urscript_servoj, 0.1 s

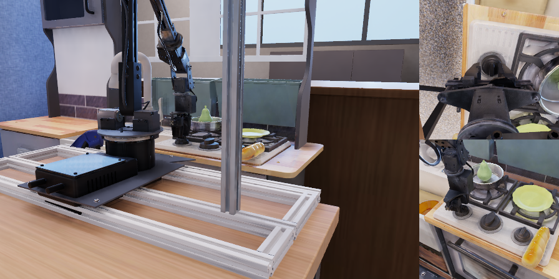R joints 15 5 39 2 45 95, 242 69 33, -1 -1 -100, 99 14 -1, 28. Camera -412 -408 191, 84 50 -21, 52 -86 0
servoj([0.2580, 0.0853, 0.6882, 0.0287, 0.7932, 1.6646])
rq_move(128)

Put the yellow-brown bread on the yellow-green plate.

servoj([0.2561, 0.0753, 0.6906, 0.0367, 0.7915, 1.6662])
rq_move(130)
